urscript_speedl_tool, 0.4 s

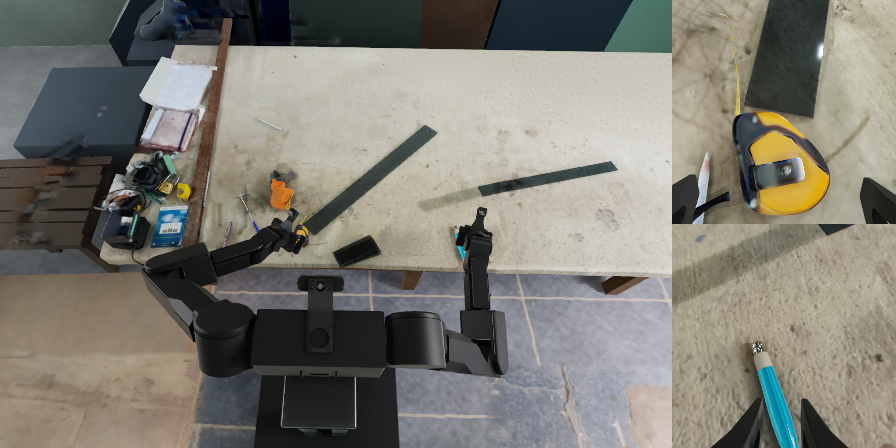R 459 1155 633, 19 70 69, 97 -1 -25, 20. L -139 1200 649, 41 74 53, 80 -1 -60, 87. Camera 1278, 0 87 50, 100 0 0

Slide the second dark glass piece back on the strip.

speedl(in_tool([0.031, -0.072, 0.102, -0.29, 0.05, 0.16]), a=5) # right
rq_move(204) # right
speedl(in_tool([-0.001, -0.001, 0.001, 0.00, 0.00, 0.00]), a=5) # left
rq_move(30) # left
